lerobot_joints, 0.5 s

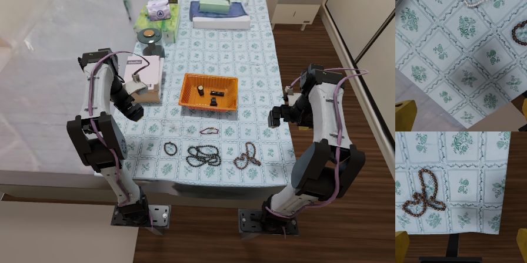R joints -12 93 90 -83 -3 -11, 293 -282 199, 9 3 -100, 0 -100 -4, 94. L joints 14 104 103 -86 6 55, 337 297 200, 9 -9 -99, -65 -76 1, 94. Camera -138 14 843, 52 3 -85, 5 -100 0
{"right_j1.pos": -11.6, "right_j2.pos": 92.6, "right_j3.pos": 89.9, "right_j4.pos": -82.9, "right_j5.pos": -2.8, "right_j6.pos": -11.2, "right_grip.pos": 99, "left_j1.pos": 14.0, "left_j2.pos": 104.1, "left_j3.pos": 103.4, "left_j4.pos": -85.8, "left_j5.pos": 6.3, "left_j6.pos": 54.6, "left_grip.pos": 99}

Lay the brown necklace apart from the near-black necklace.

{"done": true}
